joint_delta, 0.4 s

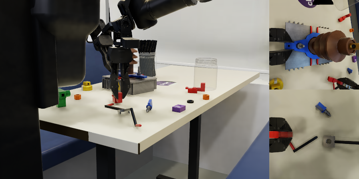R joints -96 -29 112 -117 26 -47 66, 241 -47 39, -1 0 -100, -78 62 1, 16. L joints -69 42 -69 -63 17 1 -85, 513 172 81, -15 -55 -82, -96 27 0, 20. Camera -680 -699 297, 83 53 -21, 54 -84 0

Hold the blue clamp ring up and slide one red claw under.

R486525473514372642576485 L485510504472505523487488
